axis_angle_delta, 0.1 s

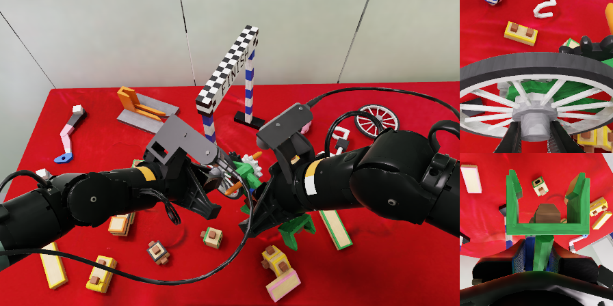R 207 -33 247, 25 48 -84, -68 70 19, 24. L 257 44 218, 39 -59 -71, -72 -67 17, 16. Camera 13 -3 693, 52 3 -85, -1 -100 -4

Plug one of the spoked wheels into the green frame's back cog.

right position: 0.1 -0.2 -0.1; rotation: -0.70 0.02 -0.71 0.7; gripper: 0.0
left position: -0.3 0.1 -0.2; rotation: 0.53 0.55 -0.64 0.8; gripper: 0.0
